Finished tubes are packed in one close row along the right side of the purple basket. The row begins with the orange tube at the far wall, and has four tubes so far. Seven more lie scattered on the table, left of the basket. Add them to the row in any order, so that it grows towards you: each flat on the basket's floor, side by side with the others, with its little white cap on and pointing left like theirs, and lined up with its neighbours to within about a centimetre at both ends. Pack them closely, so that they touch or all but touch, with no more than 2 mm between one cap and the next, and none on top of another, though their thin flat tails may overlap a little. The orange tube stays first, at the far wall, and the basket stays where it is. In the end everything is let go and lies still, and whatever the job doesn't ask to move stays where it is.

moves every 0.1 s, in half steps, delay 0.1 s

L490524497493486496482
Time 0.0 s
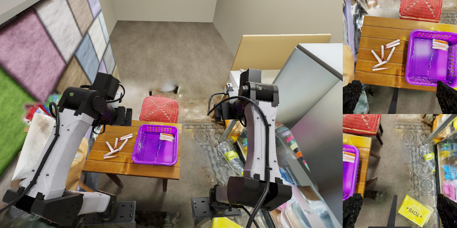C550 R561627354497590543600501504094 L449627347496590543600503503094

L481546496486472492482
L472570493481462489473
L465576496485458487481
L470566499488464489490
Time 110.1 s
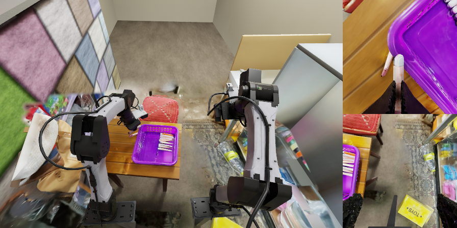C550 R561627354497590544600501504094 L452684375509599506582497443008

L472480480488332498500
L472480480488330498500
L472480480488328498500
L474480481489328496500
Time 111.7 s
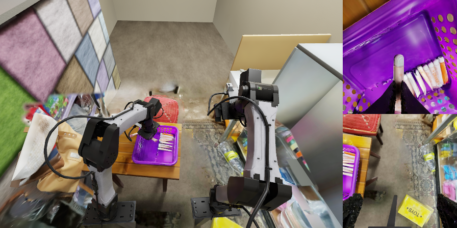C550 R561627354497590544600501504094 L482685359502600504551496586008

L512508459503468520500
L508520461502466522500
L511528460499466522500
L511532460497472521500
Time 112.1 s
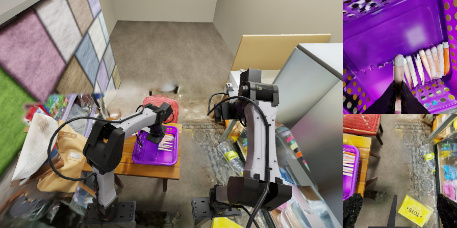C550 R561627354497590544600501504094 L490687354499600504540497592008

L497538473498472520500
L484534484503474520500
L481530489503478520500
L480530491504482518500
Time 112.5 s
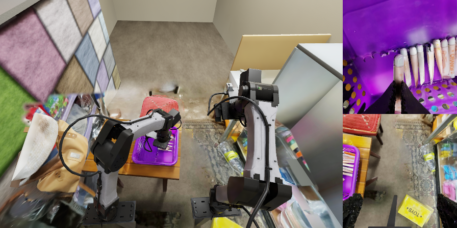C550 R561627354497590544600501504094 L493691352496600502531500595008

L481528494504486518500
L478524494505488516500
L478524494505488516500
L478522494505490516500
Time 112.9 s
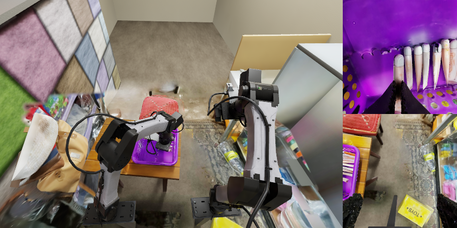C550 R561627354497590544600501504094 L495694351494600501525501597008

L479524493503490515500
L474520492503494515500
L472514496503496515500
L470510497503498515500
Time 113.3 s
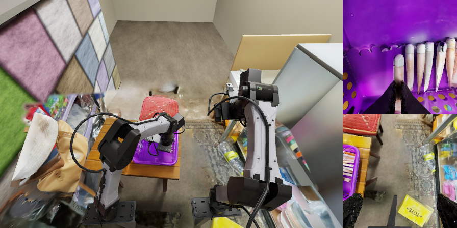C550 R561627354497590544600501504094 L496696350494600501521501598008

L470510497503498515500
L470508497503500515500
L470508497503500515500
L470506497503500515500
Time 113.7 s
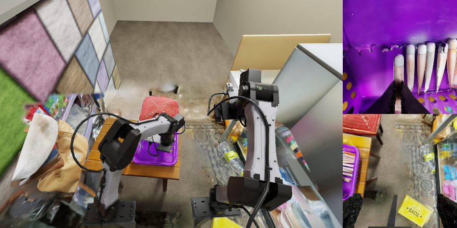C550 R561627354497590544600501504094 L495696350493600501520501598008

L470506497503500515500
L470506497503500515500
L470506497503500515500
L470506497503500515500
L472506496502500513500
L478506494501500510500
L486502497501500507500
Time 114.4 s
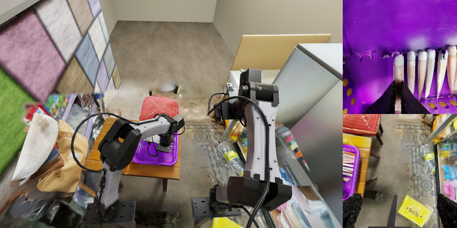C550 R561627354497590544600501504094 L493697350489599502520501598008

L490500497
L494498499
L495498497
L495498497
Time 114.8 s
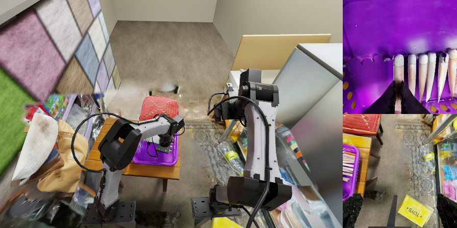C550 R561627354497590544600501504094 L492697350488599502520500598008

L495498497
L493498496
L495498497
L495498497
L495498497
L495498497
L495498497
L496498495
L498504495
L503510495
L505514496497502501500
L507518495
L508518498
L507518499
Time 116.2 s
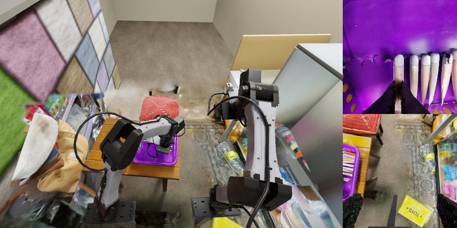C550 R561627354497590544600501504094 L493699349486599501521502598008

L508520502
L508522502
L509524505
L509520505
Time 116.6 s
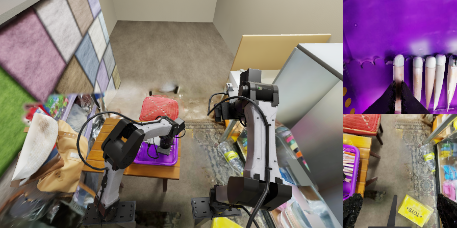C550 R561627354497590544600501504094 L492702349485599500521503598008

L509512508505500496500
L511504509505500496500
L513502514
L514502520
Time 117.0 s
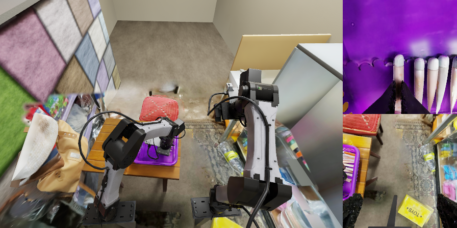C550 R561627354497590544600501504094 L492702349485599500521503598008

L516500525
L519496531505500496500
L519496531505500496500
L516494525503500495500
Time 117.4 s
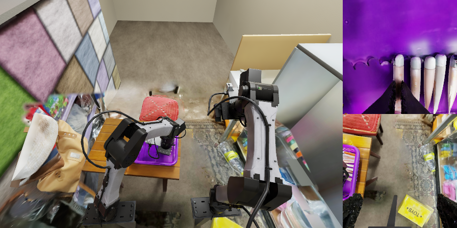C550 R561627354497590544600501504094 L494703351485599501521502598008

L508494518
L508498514
L508502511
L508506511
L508512511
L508514511
L507520508
L507526508
L506528510
L500500500500500500500
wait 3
L499502502500500500505
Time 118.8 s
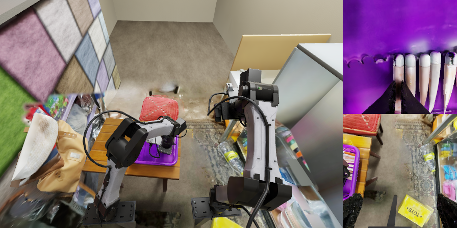C550 R561627354497590544600501504094 L494703351485599501521502598008

L499500502500500500505
L500496500500500500505
L499494502
L500482500
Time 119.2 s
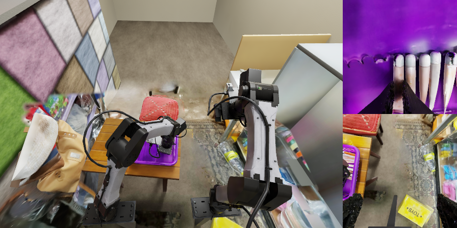C550 R561627354497590544600501504094 L494703351485599501521502598013

L499470502
L493444505498498499508
L490420510499494497508
L465400526503486495511
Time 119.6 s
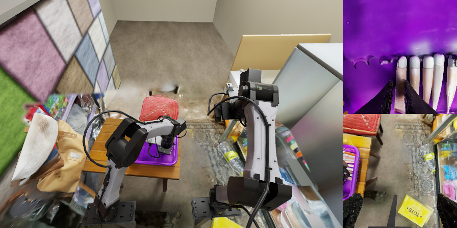C550 R561627354497590544600501504094 L493701350483599499521505598020

L438388532503478495507
L417394538506472494510
L415406537507470492507
L421420531506472494500
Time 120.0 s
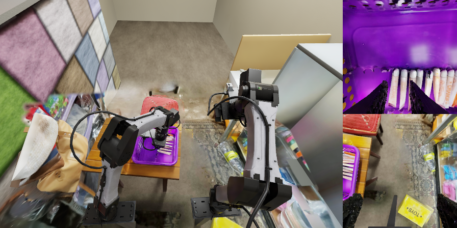C550 R561627354497590544600501504094 L480689356483599497506505600033

L424432533506474494507
L425438536508476493507
L422440536508476493500
L421442538508478493500
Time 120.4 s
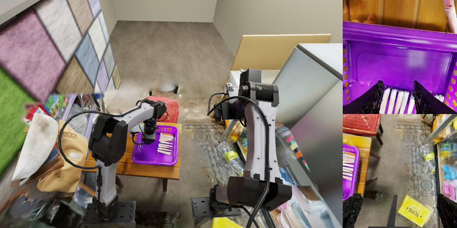C550 R561627354497590544600501504094 L467686361484598493490505599040

L419444542511482492500
L420450540510484494500
L418458539508486493500
L419464542510486494500
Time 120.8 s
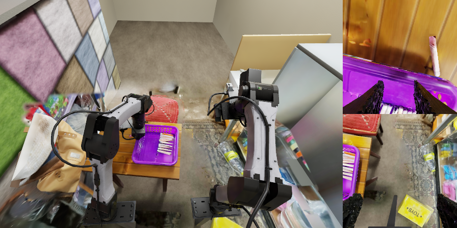C550 R561627354497590544600501504094 L455684366485599493479504598040

L419476542507486495500
L428504535505486496500
L440528533505488496500
L451544530504490497500
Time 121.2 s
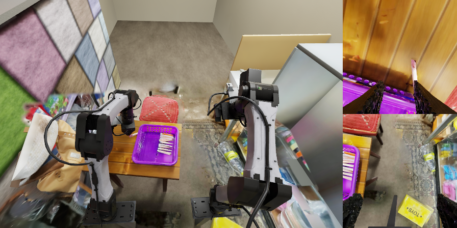C550 R561627354497590544600501504094 L443683370487599493469503595040

L467540530506492497500
L480542523506494497500
L489540519506494497500
L495540518506492497500
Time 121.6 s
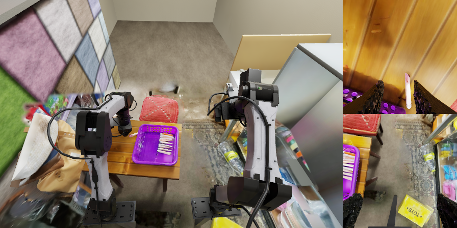C550 R561627354497590544600501504094 L439690372487599492465503594040

L495536518506492497500
L493532517507490495500
L493526517507490495500
L494526515507490495500
